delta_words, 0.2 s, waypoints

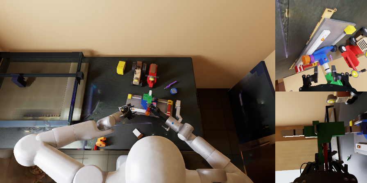R 69 1036 381, -79 1 62, 1 100 0, 18. L -32 1082 375, 52 69 51, -39 -35 85, 32. Camera 1191, 0 91 42, 100 0 0

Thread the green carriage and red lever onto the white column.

R down 7 tipaway 0 close 18 L right 0 tipaway 0 open 1
